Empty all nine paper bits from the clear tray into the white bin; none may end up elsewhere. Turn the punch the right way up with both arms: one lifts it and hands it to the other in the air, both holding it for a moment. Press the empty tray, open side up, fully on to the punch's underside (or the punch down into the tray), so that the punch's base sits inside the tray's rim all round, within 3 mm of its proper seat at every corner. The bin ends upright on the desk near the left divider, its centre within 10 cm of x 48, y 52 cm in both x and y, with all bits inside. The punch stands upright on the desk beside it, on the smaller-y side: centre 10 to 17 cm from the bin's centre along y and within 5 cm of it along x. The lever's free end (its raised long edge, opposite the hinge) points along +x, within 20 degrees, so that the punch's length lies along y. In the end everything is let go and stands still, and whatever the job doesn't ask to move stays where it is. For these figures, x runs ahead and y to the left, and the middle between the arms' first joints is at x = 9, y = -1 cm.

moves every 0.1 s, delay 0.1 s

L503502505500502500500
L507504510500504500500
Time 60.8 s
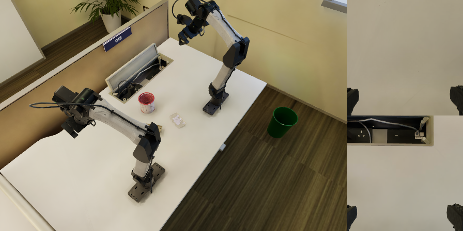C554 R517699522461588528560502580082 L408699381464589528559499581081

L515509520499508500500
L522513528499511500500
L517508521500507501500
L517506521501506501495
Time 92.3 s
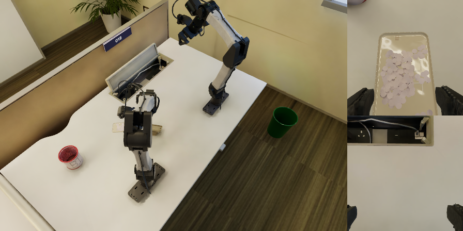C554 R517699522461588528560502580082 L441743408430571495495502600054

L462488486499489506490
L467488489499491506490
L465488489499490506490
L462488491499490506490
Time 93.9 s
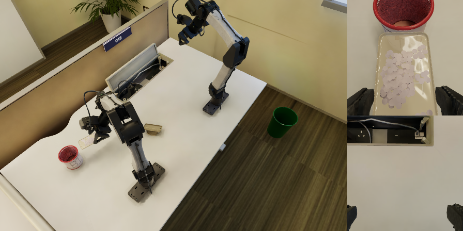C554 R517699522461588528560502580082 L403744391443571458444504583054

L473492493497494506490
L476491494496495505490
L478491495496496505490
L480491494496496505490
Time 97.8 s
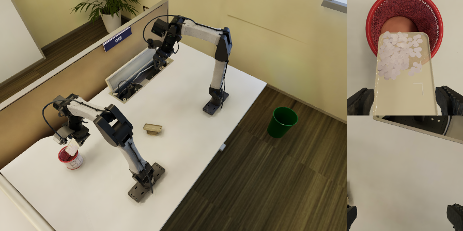C554 R482716491463592490533524591082 L387741384474595480417489555054

R487518470493497496500 L497489510518500500490
R488519468493497496500 L498489511519500500490
R487522460492495495500 L497488509521500500490
R490519469493496495500 L499489508518500500490
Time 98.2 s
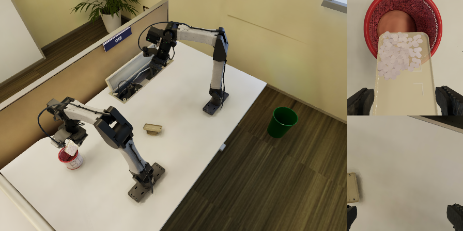C554 R477721479467593482527528592082 L385740382477597492414484549054

R491520469494497495500 L500492508517501498490
R493520467494496495500 L500493509518501497490
R492523459494495494500 L500493507520500496490
R494519467494496494500 L499492508517500498490
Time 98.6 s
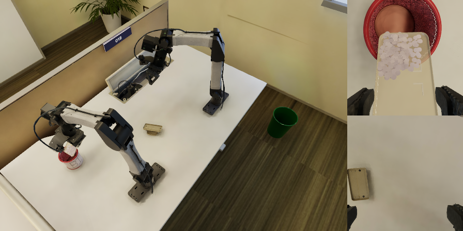C554 R474726469472593476523531592082 L385739380480598503412481543054

R496521468495497494500 L499492510518501498490
R498521467495497494500 L499491511519501498490
R499524461495496493500 L498491509520500497490
R500520469495497494500 L498491509517501498490
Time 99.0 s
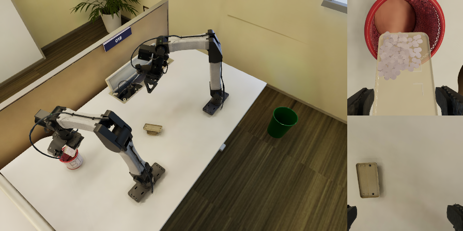C554 R473731459477593471520534592082 L384739379484598515410480538054

R501521470495497494500 L497492510519501498490
R503522468496497493500 L497492510522500497490
R503520471497498494500 L496493509520500498490
R505523468497497493500 L495495507523499497490
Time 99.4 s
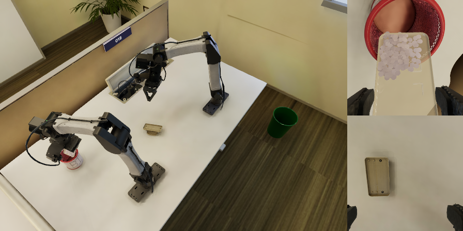C554 R473736449483593467517536592082 L383739376487596526408478531054

R506523471497498493500 L496496508525500497490
R505522473497498494500 L496499506529499496490
R506522474497498494500 L496502505530499496490
R506521477497498494500 L495503507531499497490
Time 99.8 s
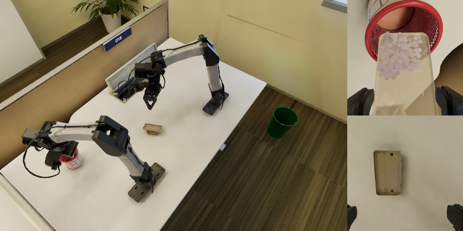C554 R474741440488593465515537592082 L382739373488590543405477522054

R506520480498499495500 L495501509532499498490
R506520481498499495500 L495498508533499500490
R507521482498499495500 L495497507533499501490
R506521484498499495495 L496496506533499502490
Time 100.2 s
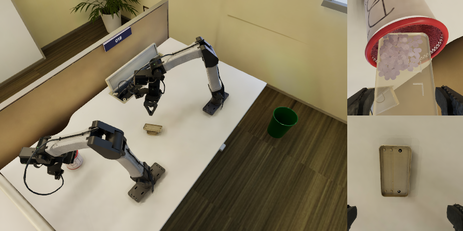C554 R475746434491593464514537592082 L381742370488578562403477510054

R506522486499499496495 L496495506531499503490
R506518490499499496500 L496493508526500504490
R505513493499500497500 L497492507524500505490
R504509496499500497500 L497492507522500505490
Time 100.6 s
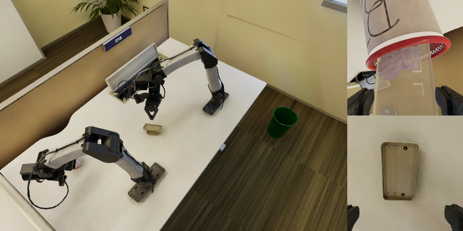C554 R475750431493593463513538592077 L381744367486564576403477501054

R504508497499500497500 L498495505522499504490
R505508497500500497500 L498495505519499503490
R506508497500500496500 L499495505517499503490
R506507498500500496500 L499495504515499503490
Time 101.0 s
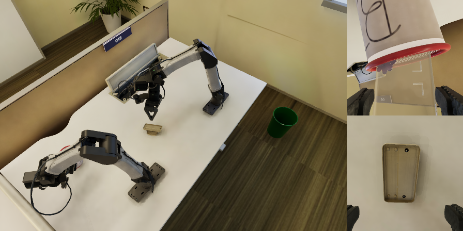C554 R475751431493592462513538591077 L381746366483554582403476496054

R504505499 L499495505513500502490
R503502500 L499495506511500502490
R503500500 L500495507510501502490
R503500501 L500493507509501502490
